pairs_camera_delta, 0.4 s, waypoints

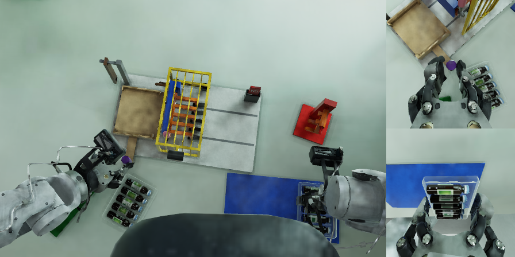R 304 182 968, 0 20 98, 100 10 -2, 94. L -171 80 985, 56 -30 77, 66 73 -19, 24. Camera 1028, 0 -24 -97

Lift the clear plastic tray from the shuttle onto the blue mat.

R: position x=+0 y=+0 z=+0 grip=-16 | L: position x=+0 y=-4 z=-1 rotation rx=+0.7 ry=-0.1 rz=-0.2 grip=-1
